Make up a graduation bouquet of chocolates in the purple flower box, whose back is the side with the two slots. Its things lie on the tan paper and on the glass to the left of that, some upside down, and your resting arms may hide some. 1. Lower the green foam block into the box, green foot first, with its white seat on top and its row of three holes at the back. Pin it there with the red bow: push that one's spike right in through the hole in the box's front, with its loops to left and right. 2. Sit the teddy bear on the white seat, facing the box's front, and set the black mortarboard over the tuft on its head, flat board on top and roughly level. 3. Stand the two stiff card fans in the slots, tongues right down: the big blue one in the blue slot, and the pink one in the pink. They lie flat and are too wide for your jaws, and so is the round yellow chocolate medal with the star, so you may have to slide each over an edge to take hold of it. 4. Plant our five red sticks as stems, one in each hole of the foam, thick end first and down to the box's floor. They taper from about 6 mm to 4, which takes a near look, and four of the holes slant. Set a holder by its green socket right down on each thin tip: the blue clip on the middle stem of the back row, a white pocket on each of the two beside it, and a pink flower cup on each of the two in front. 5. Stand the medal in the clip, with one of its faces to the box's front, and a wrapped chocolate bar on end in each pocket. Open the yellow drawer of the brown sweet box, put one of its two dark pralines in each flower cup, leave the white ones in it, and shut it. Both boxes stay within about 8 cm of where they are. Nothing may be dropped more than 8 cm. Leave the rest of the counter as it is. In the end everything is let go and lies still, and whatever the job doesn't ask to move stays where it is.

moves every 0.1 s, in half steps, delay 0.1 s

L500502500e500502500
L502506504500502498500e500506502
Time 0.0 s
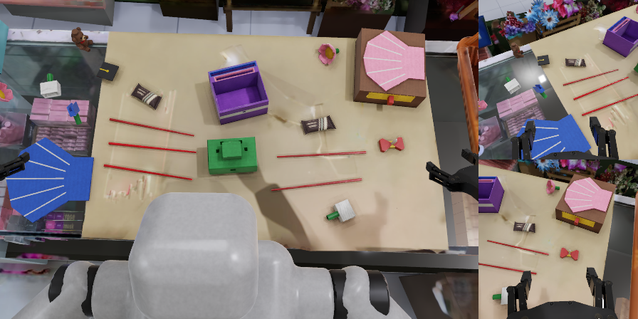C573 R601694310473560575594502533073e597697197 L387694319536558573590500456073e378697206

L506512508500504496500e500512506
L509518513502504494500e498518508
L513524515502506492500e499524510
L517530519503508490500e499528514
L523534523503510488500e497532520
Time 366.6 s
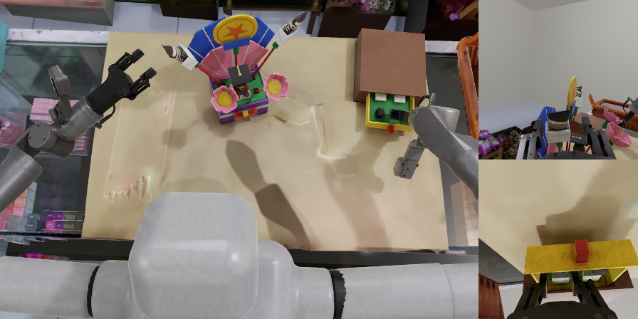C573 R604748358508586550401500517030e617665251 L454685362579471554552484416052e362683259

R502510500500500500493
R500504500500500500481
R500502500498500500485
R500500500500500500490
R500500500500500500490
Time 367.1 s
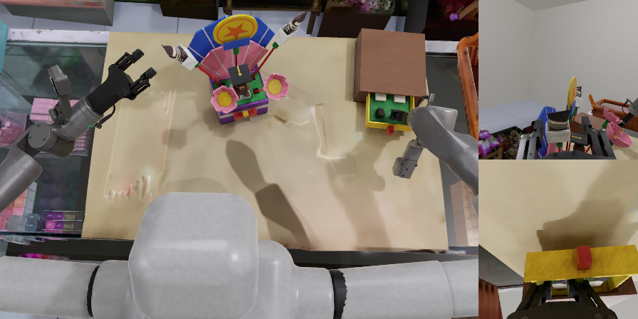C573 R605749358509587549401500517019e616664252 L454685362579471554552484416052e362683259

R500502498500500500490
R500480500
R500460500
R517426517510502495490
R534406530517504489490
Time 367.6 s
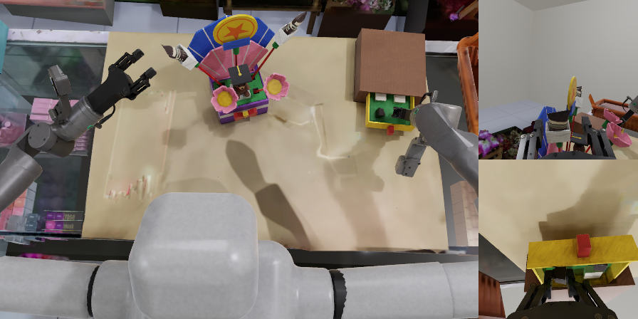C573 R606742358510586550402501518019e616665251 L454685362579471554552484416052e362683259

R542394538521506487490
R548392541523506487490
R550390541523506487490
R548390539521506487490e494474498
R550390539521506485490
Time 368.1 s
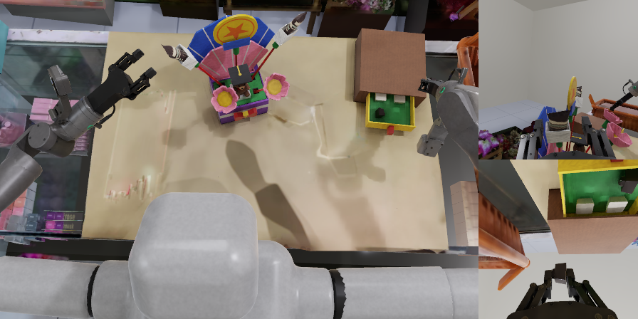C573 R617716368522574564403509523019e616664248 L454685362579471554552484416052e362683259

R550390539521506485490
R529434524512504493490
R510474509
hold
hold
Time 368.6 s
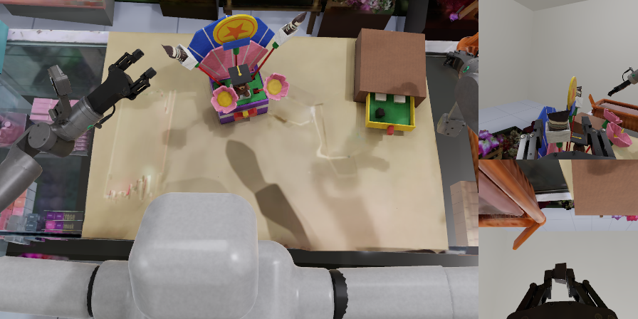C573 R624702373528566569404512527019e615659248 L454685362579471554552484416052e362683259

hold
R470498506502492502490e500500500
R391486518508472508490e498494500
R290470523513448517490e496486502
R209456502515428523490e494478504
R168456460513418525490e492476506
R296480459505450512490e494484504
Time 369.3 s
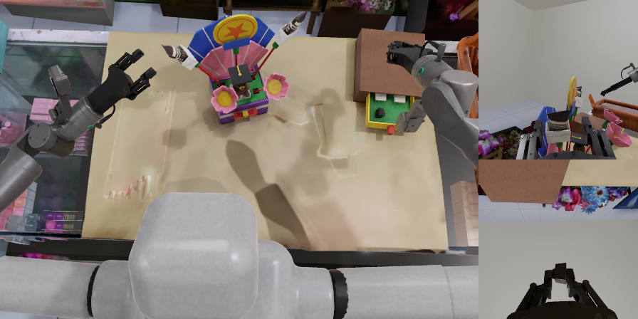C573 R569695373481559578402495480019e614656249 L454685362579471554552484416052e362683259

R307486432503450512490e494484504
R269484396503436518490e494482504
R275490372501434514490e492482504
R367498409500458508490e496488502
R446500461500482502490e498496502
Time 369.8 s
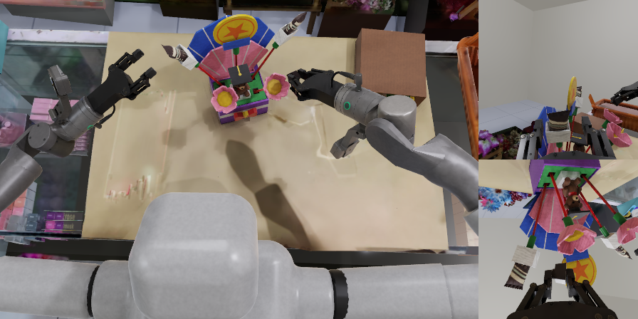C573 R522692351442554561422485439019e613652249 L454685362579471554552484416052e362683259

R488502491
hold
hold
hold
R498514504
R494522508502500500490
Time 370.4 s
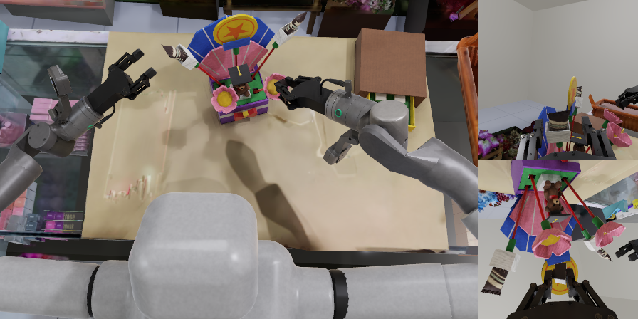C573 R521692350441554560423485438019e613652250 L454685362579471554552484416052e362683259

R494522506e505514512
R494526506502498500490e505518514
R492526508
R492520504
R494516504
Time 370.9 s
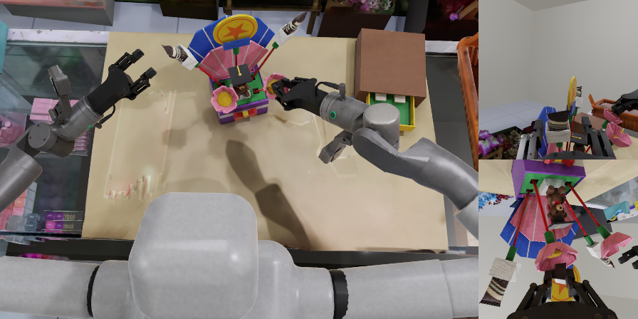C573 R519698352440552561423486437019e613654253 L454685362579471554552484416052e362683259

R496516506e503512514
R498510504500500498514e505518510
R502504502500500500508
R500498500502500500505
hold
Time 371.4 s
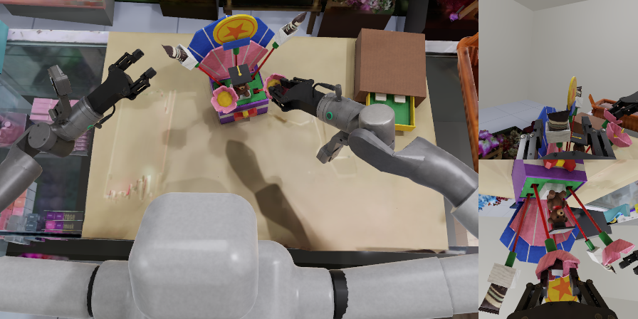C573 R519699353441552561424487437027e614656255 L454685362579471554552484416052e362683259

R504492494
R511482491
R517462491502502502500
R519450491506504502500
R515428517516512503505
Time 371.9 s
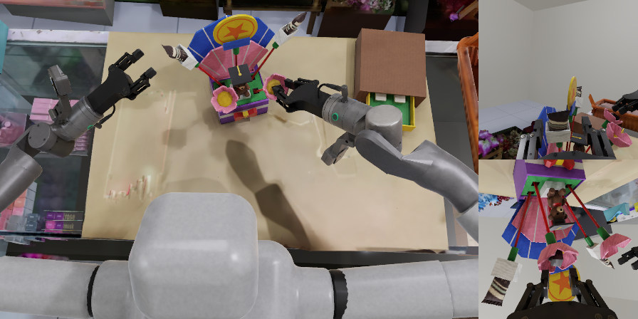C573 R522694351441552562423487438026e615658252 L454685362579471554552484416052e362683259

R508414538522518503505
R502444528514512501500
R499480510506504500500
R500496502
hold
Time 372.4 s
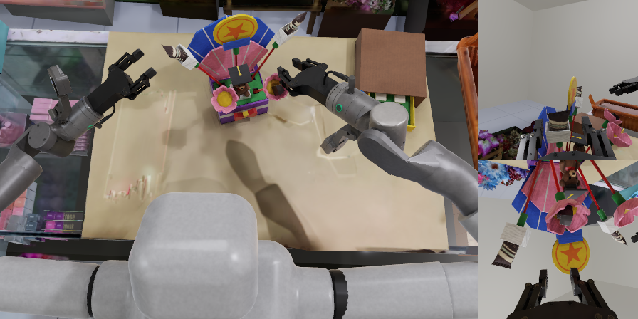C573 R523684356446545571418492443031e614657251 L454685362579471554552484416052e362683259

hold
hold
R514510507496504500500e500500498
R551542523486516497500e500498498
R604586538474534493500e498494496
R650622538465546488500e496490494
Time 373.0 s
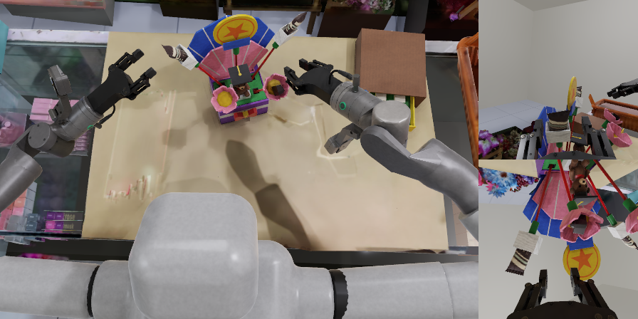C573 R533693360456552573412489454031e614657251 L454685362579471554552484416052e362683259

R681646522457552486500e496488492
R700654497453556483500e496488492
R704646471455554480500e496490492
R685626450459548480500e496490492
R647594446467538484500e496492492
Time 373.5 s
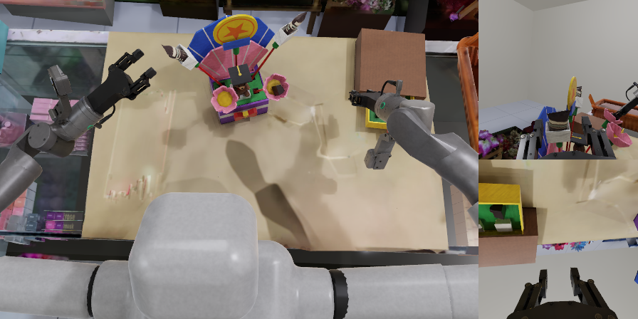C573 R580729357498582557400495502031e614655249 L454685362579471554552484416052e362683259

R592554461480524491500e498494494
R539520484492510498500e498496496
R510502497
hold
hold
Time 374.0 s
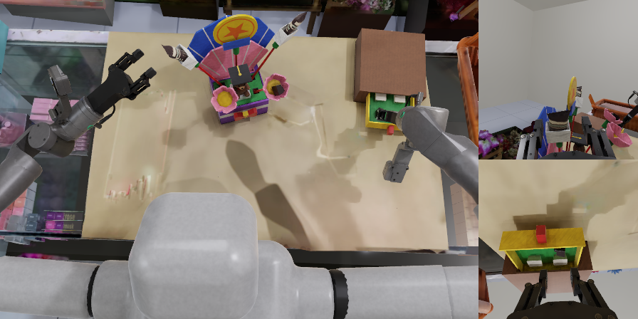C573 R592736352506587549401500513031e614655249 L454685362579471554552484416052e362683259

hold
R500510506
R499520512
R499528514500502500500e509530519
R499530512e509532519
R497532512
R499530514
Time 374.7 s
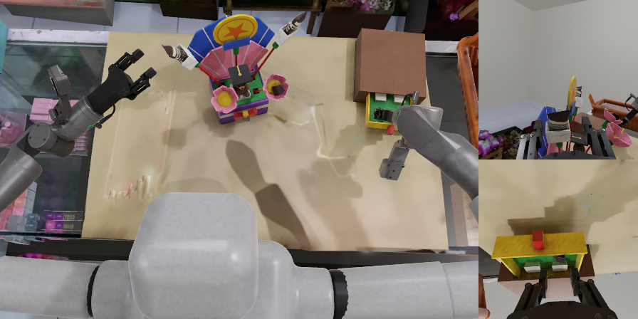C573 R591741355506586550401499514031e614658252 L454685362579471554552484416052e362683259

R501530512500502500500
R503530512e501514522
R501524510e503518516
R502522508
R503522510
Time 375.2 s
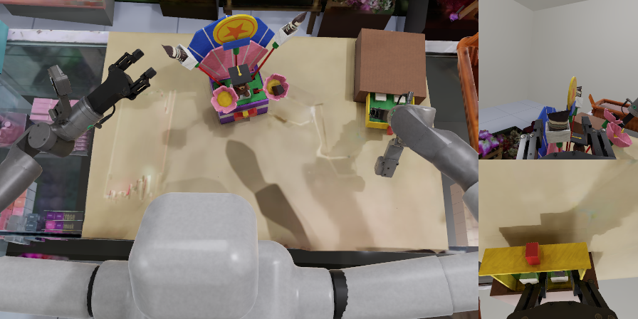C573 R592747358507586550401499514031e614659257 L454685362579471554552484416052e362683259

R504516508498500498492
R502510504498500498492e504516504
R500504502500500500480e506520496
R500504498500502502484
R500502500500500500490
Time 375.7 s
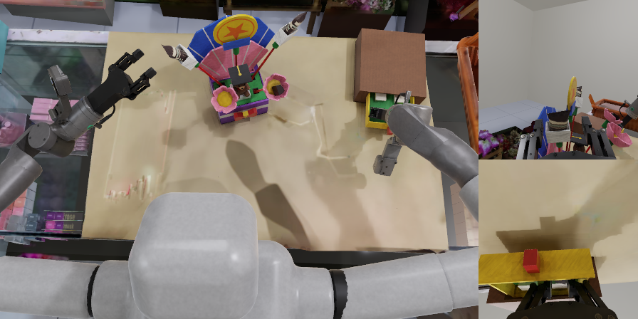C573 R592749360507587549401500514019e615661258 L454685362579471554552484416052e362683259

R500500500500500500490
R502500500500500500490
R502482500
R504462498
R540442498513504491490
R572432496521508485490
R583430492525510485490
